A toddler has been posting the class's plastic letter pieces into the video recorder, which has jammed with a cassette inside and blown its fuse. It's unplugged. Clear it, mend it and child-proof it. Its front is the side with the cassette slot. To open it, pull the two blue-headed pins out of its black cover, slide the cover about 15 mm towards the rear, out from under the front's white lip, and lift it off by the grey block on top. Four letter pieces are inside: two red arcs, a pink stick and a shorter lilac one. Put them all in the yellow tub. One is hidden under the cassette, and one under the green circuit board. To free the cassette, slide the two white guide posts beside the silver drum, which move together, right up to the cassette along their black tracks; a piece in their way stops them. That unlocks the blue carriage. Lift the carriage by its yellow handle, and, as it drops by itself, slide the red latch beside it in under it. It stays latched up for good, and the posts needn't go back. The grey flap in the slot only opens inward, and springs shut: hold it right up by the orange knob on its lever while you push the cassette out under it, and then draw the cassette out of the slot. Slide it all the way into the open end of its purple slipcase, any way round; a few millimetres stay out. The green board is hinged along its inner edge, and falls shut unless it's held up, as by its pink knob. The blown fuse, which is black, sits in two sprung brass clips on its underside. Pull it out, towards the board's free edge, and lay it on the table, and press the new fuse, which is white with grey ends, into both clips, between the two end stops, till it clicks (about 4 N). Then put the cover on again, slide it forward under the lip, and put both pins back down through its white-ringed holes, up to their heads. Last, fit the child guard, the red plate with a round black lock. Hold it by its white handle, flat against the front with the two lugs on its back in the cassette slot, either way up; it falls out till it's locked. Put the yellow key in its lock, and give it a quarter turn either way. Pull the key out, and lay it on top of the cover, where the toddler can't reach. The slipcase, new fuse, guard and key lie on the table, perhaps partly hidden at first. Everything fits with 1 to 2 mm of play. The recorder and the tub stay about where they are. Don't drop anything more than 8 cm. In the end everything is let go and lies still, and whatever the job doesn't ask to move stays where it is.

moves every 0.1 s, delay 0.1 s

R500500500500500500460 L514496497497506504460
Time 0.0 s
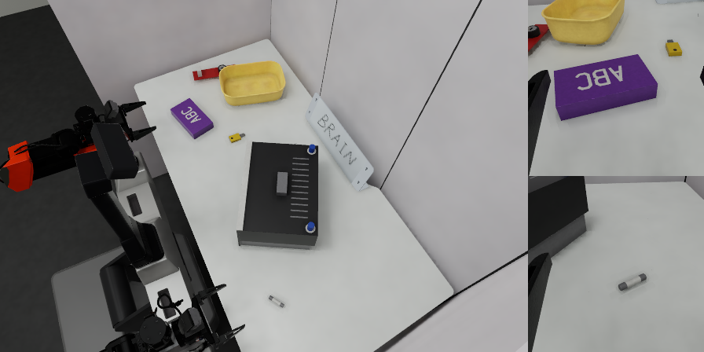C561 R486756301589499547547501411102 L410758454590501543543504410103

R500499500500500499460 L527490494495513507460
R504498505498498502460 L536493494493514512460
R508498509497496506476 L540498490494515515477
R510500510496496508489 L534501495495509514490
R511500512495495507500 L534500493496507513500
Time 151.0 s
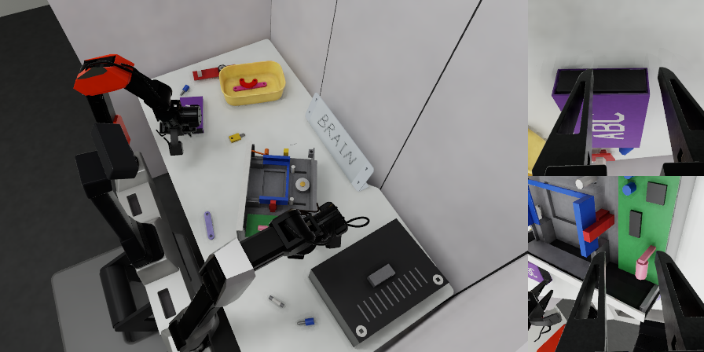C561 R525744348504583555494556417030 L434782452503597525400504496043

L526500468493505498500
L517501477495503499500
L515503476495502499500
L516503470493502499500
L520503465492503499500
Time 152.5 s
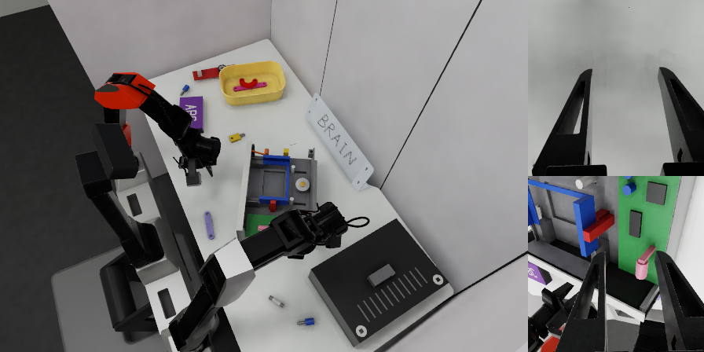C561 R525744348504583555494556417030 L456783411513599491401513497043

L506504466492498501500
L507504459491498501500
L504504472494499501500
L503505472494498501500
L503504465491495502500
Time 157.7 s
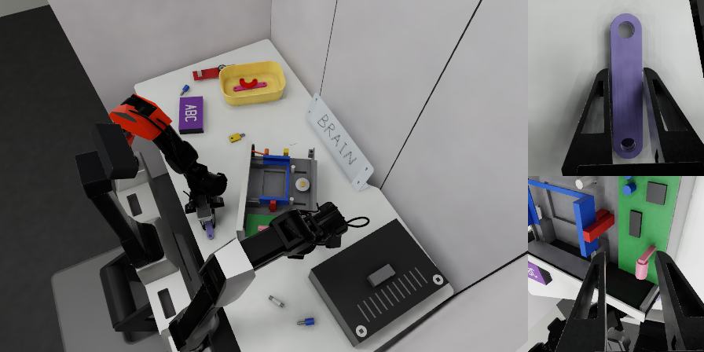C561 R525744348504583555494556417030 L461792370512583445402500478021

L501497500
L501498500
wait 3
L501487502500499500490
L503476504
L509474516500495499490
L514478528499490499490
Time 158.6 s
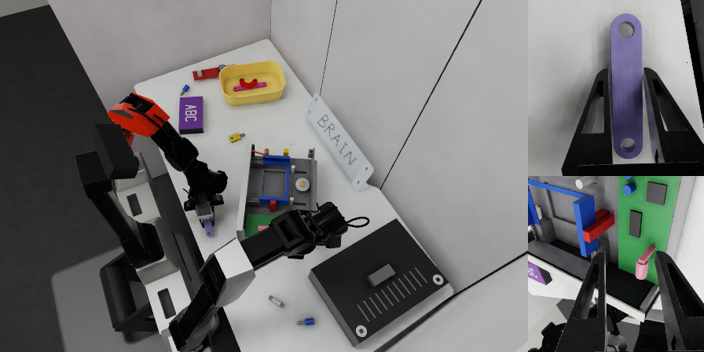C561 R525744348504583555494556417030 L461788371511584446403498477021

L514485534500489500490
L512487535500489500490
L511489536500489500490
L510489538500489501490
L507492527500492501490
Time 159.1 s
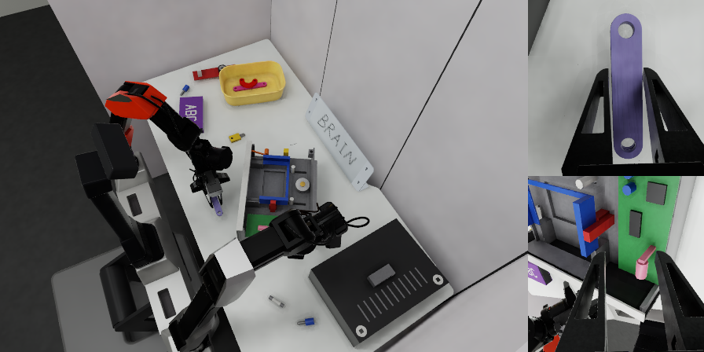C561 R525744348504583555494556417030 L467782385519584449407498463021

L507492526500492500490
L507492531500490500490
L508490538499488500490
L505492527499492500490
L504492527500492500490
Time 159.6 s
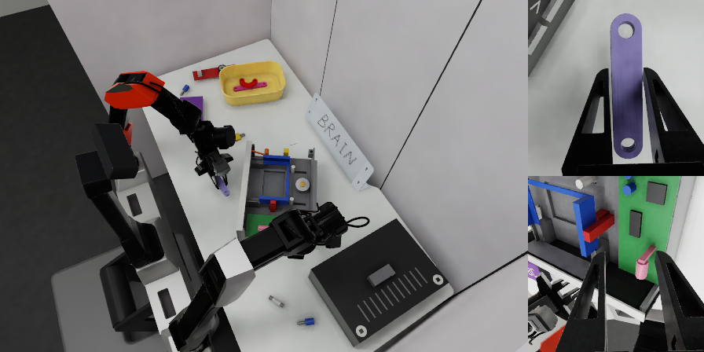C561 R525744348504583555494556417030 L471778401526584453415497447021

L504492531500490501490
L506490538499488501490
L505492527499492500490
L504492527499492499490
L504491531500490500490
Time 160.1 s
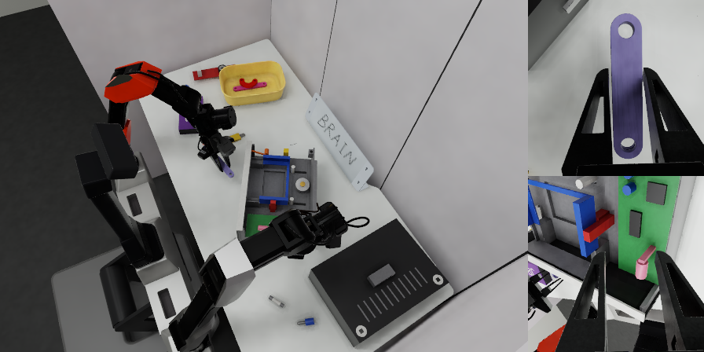C561 R525744348504583555494556417030 L473776415531585457424496436021

L505490538500488500490
L504491526500492499490
L504492527500491499490
L504491532499490500490
L505490539499488500490
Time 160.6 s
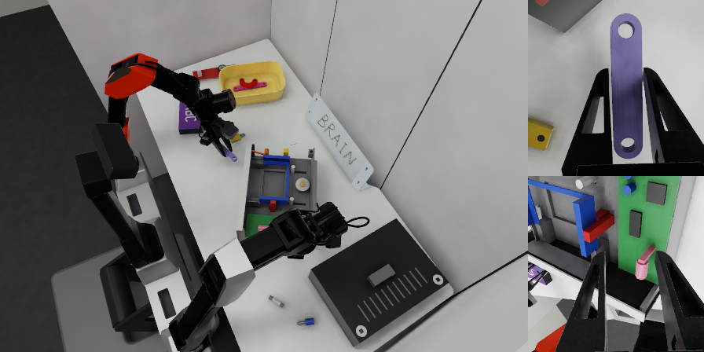C561 R525744348504583555494556417030 L474772429537585462434495425021

L504493527500491499490
L504494526500492499490
L505493531500490500490
L507491539500488499490
L505494527500492499490
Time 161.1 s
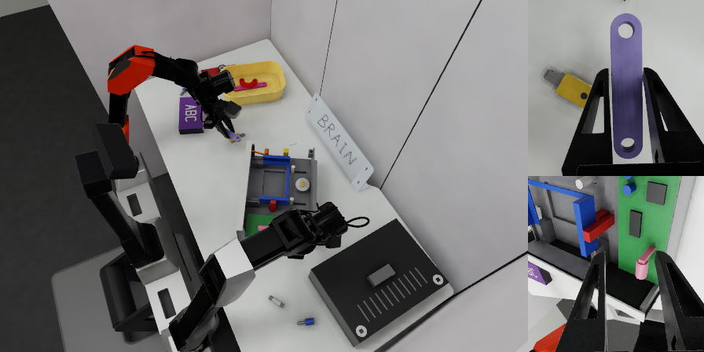C561 R525744348504583555494556417030 L476768444544584469447496415021

L505497527500491500490
L506497532500490501490
L508496539500488500490
L506499527500491500490
L506501527500492500490
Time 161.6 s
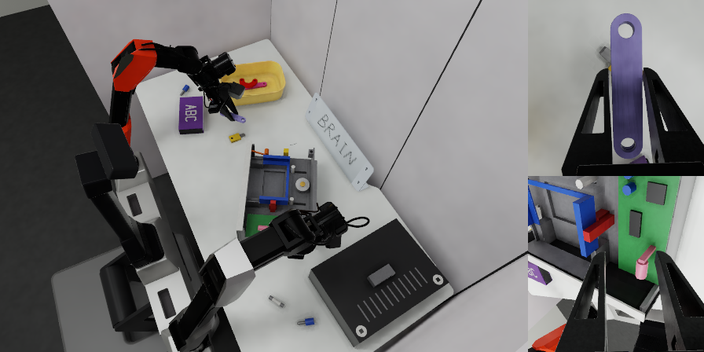C561 R525744348504583555494556417030 L479765459549584477461498408021

L507500532500490500490
L509500540500488500490
L506502527500492501490
L506505527500492501490
L507506532500490500490
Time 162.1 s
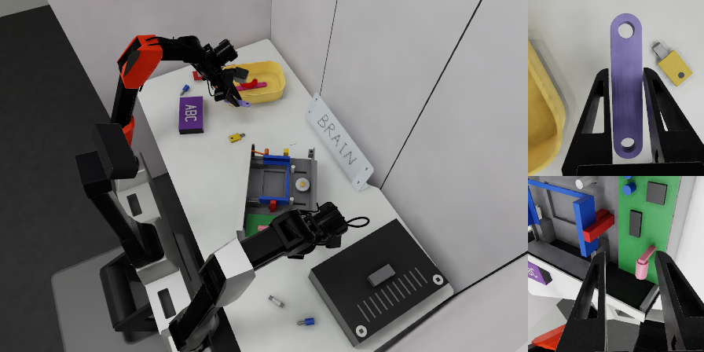C561 R525744348504583555494556417030 L482764473552584485475498403021

L509507539500487500490
L506507528500491501490
L505509527500492501490
L506510532500490500490
L506512539500488500490
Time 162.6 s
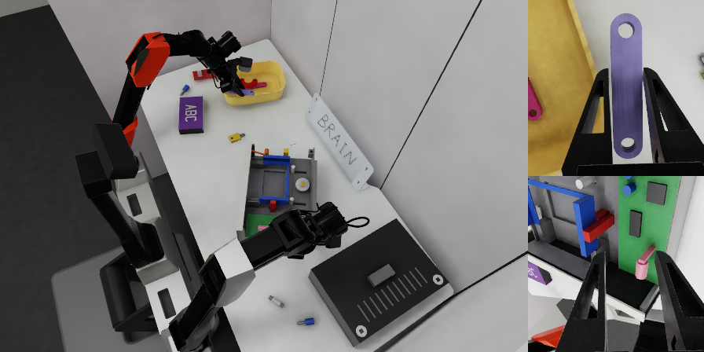C561 R525744348504583555494556417030 L485765485554584493489499401021

L504511527500491501490
L503513526500491500490
L503515531500489500490
L503516538500488500490
L502514527500492500490
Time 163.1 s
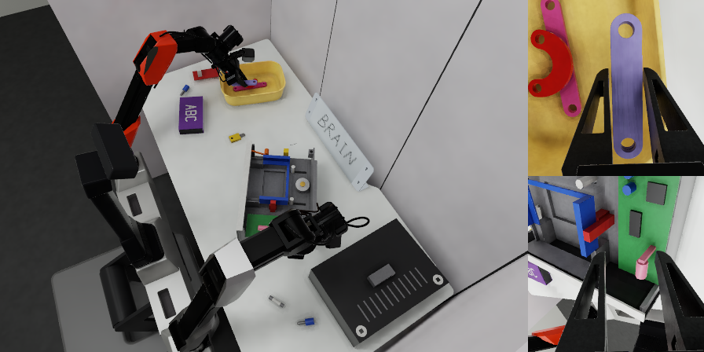C561 R525744348504583555494556417030 L487769502555583505508500400021

L501518525499492500490
L500520526499490500490
L499520527500490500490
L498517521500493501490
L499517511499496501490
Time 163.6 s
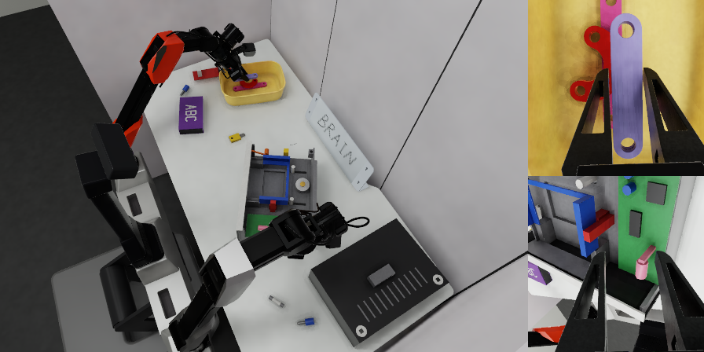C561 R525744348504583555494556417030 L488776514555583513523501403021

L500517504
L499517501
L499515501
L499511501
L499510501
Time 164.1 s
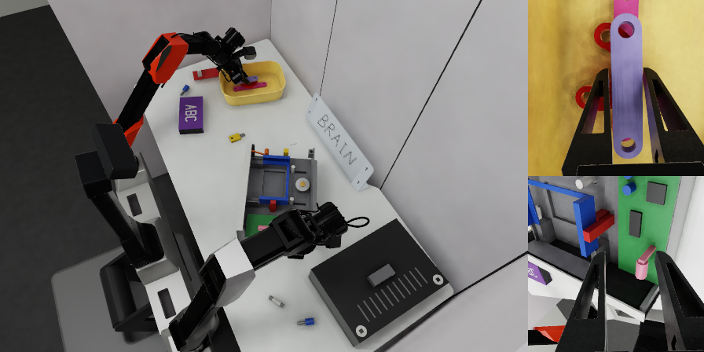C561 R525744348504583555494556417030 L488782516554583514525500403021

L499509501
L499510502
L498509501
L498507501
L499503500
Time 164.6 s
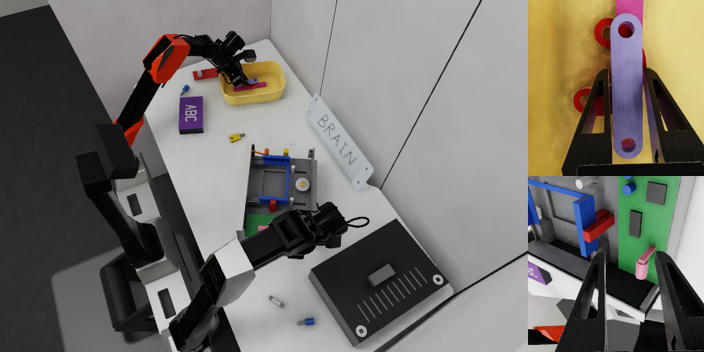C561 R525744348504583555494556417030 L488786517554583514525500403021

hold
hold
L500501501500499500514
L500501501500499500514
L500501500500500500511
hold
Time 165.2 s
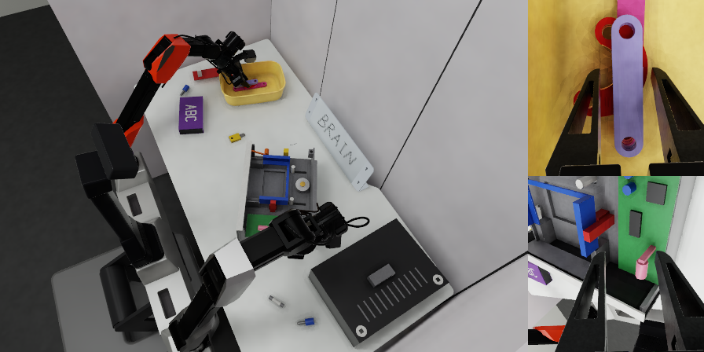C561 R525744348504583555494556417030 L488786517554583515526500403033

hold
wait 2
L501486499
L502471497
L506462484500502498500
L508460471501504496500
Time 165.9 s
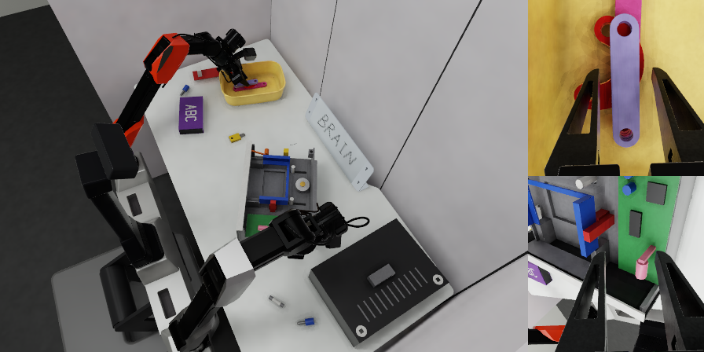C561 R525744348504583555494556417030 L488782516553584514526499403034

L509466461500506497500
L508471461500505498500
L507475463500505498500
L504483474500503498500
L504484474500503499500
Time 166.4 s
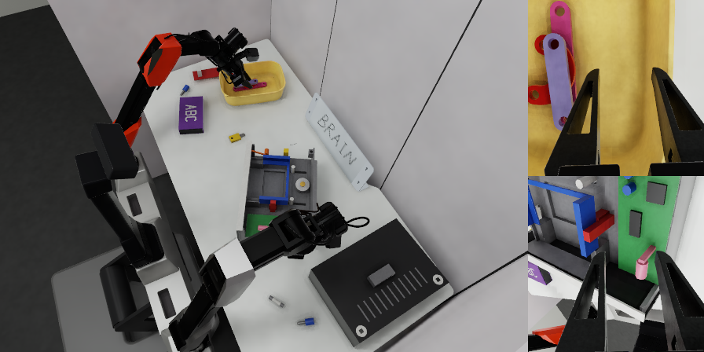C561 R525744348504583555494556417030 L491770500556582509519498402034

L504484468500504499500
L506483462500504499500
L504486472500503499500
L504486472500504499500
L503488467500503499500
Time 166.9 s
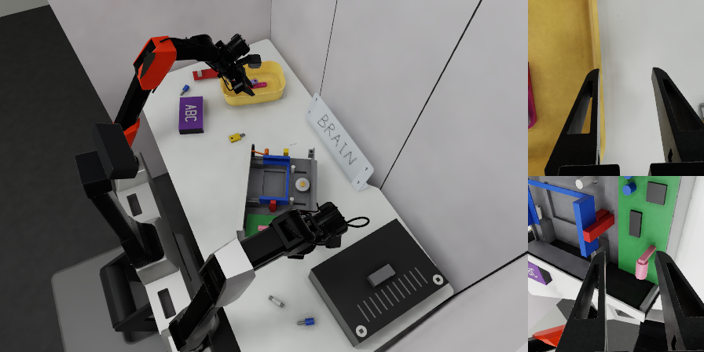C561 R525744348504583555494556417030 L494765487557582506514497401034

L504487460500504499500
L503488470500504499500
L503488472500503499500
L503489468500503499500
L503489460500505499500
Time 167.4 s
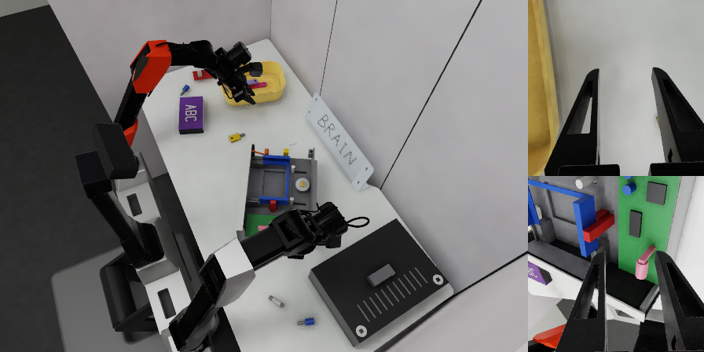C561 R525744348504583555494556417030 L495761473557582503510496401034

L502491470500504500500
L502491471501503500500
L503492467501503499500
L504491459500505499500
L502492471500503499500
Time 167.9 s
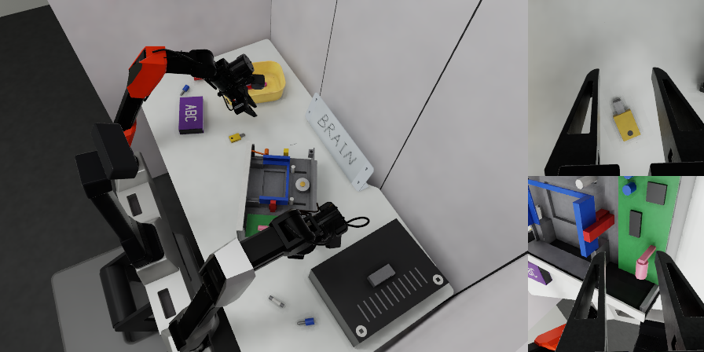C561 R525744348504583555494556417030 L496759457557582500505497400034

L503493471501503499500
L503494467501503499500
L504493459500505499500
L502494470500504499500
L503495471501503498500
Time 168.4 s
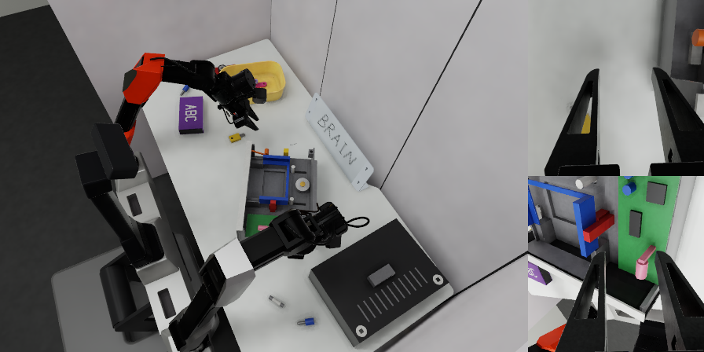C561 R525744348504583555494556417030 L498756442557582497499497400034

L503496467501503498500
L504496459500505499500
L503497470500503499500
L504498471501503499500
L504501466501504499500
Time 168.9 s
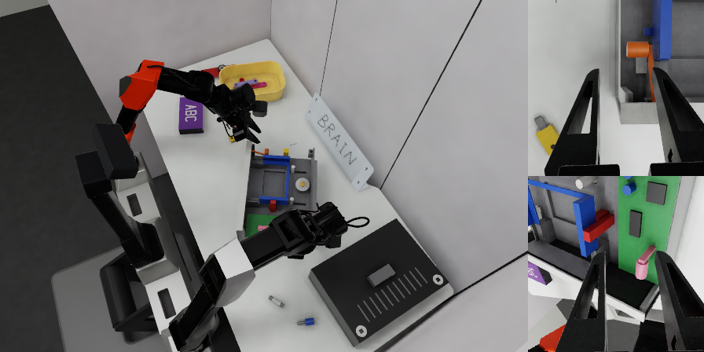C561 R525744348504583555494556417030 L500754428560580496495498400034

L505500459500505498500
L503501470500504499500
L503501470500503499500
L504501466500503498500
L504502458501505498500
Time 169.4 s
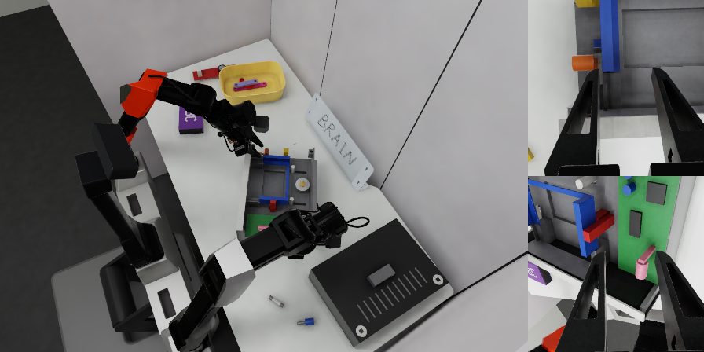C561 R525744348504583555494556417030 L501754414561579493491499400034

L502503470501504499500
L502504470500504498500
L503504467500504498500
L503504460500505497500
L502504470500503498500
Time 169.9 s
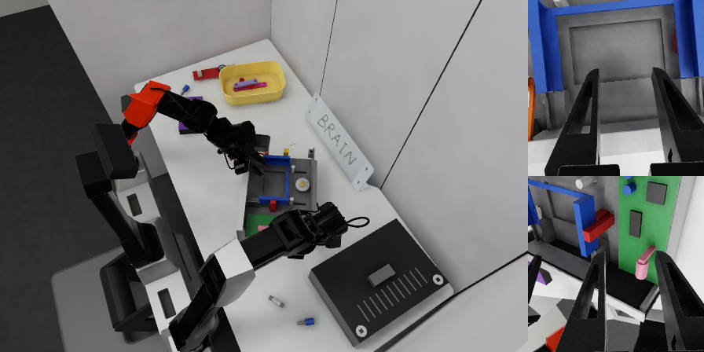C561 R525744348504583555494556417030 L503754398564576490484500401034

L501505470500503499500
L501505466499504498500
L501506459499505497500
L500507470500504498500
L500507470500504498500
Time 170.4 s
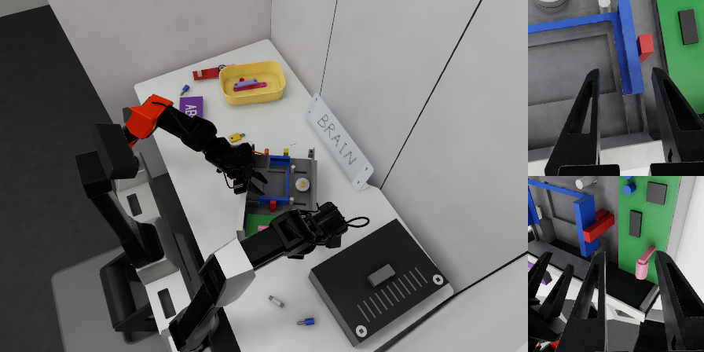C561 R525744348504583555494556417030 L504756384566574486479500402034

L499506467500504498500
L499507462499505497500
L498508469499504498500
L498508476500503499500
L498506478500503499500
